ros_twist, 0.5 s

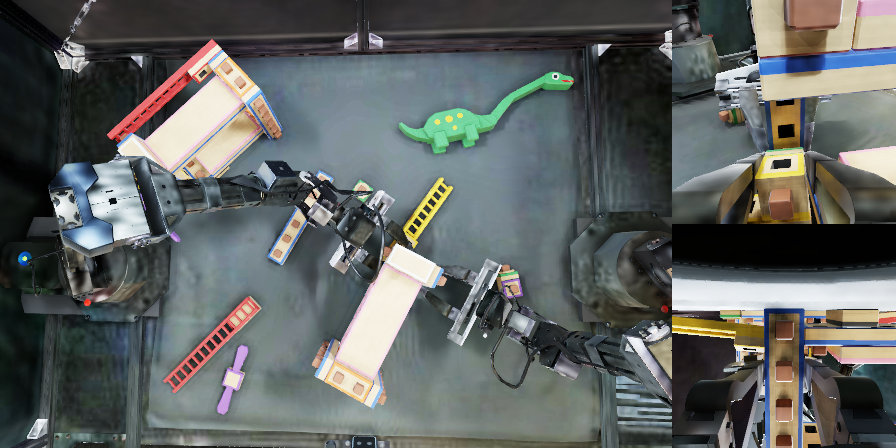R -15 -106 53, 46 87 -17, -88 47 0, 31. L 11 -69 74, -55 -80 -22, -82 57 -4, 29. Camera -6 5 862, 10 6 -99, 0 -100 -6

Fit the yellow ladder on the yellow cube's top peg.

right_twist: {linear: {x: 0.000, y: 0.000, z: 0.000}, angular: {x: 0.00, y: 0.00, z: 0.00}}
right_gripper: {position: 0.000}
left_twist: {linear: {x: -0.006, y: 0.007, z: -0.008}, angular: {x: -0.10, y: -0.05, z: 0.03}}
left_gripper: {position: 0.000}
